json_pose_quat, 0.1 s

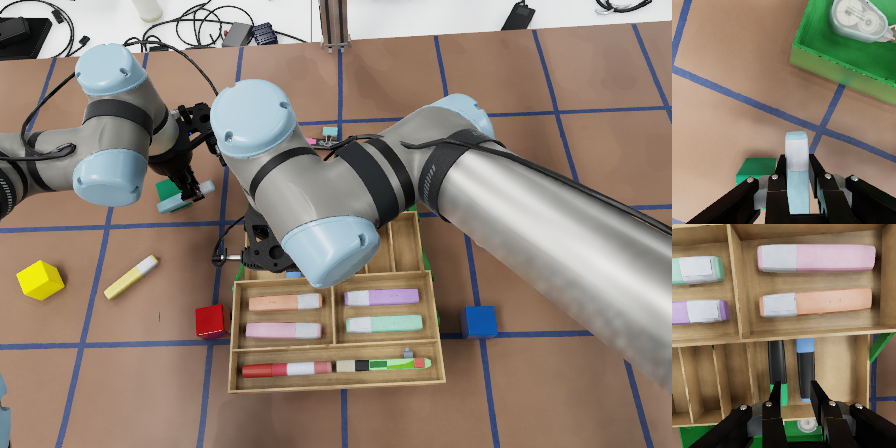R 434 57 167, 0 0 -100, 2 100 0, 31. L 584 273 80, -1 0 -100, -91 -42 1, 23. Camera 183 -30 793, 41 4 -91, -1 -100 -5
{"right": {"position": [0.434, 0.057, 0.167], "rotation": [0.001, 0.012, 1.000, -0.002], "gripper": 0.031}, "left": {"position": [0.584, 0.273, 0.080], "rotation": [0.002, 0.842, -0.540, -0.003], "gripper": 0.023}}

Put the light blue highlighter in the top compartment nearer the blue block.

{"right": {"position": [0.452, -0.034, 0.189], "rotation": [0.002, 0.155, 0.988, -0.002], "gripper": 0.064}, "left": {"position": [0.554, 0.235, 0.156], "rotation": [0.000, 0.922, -0.388, -0.002], "gripper": 0.000}}
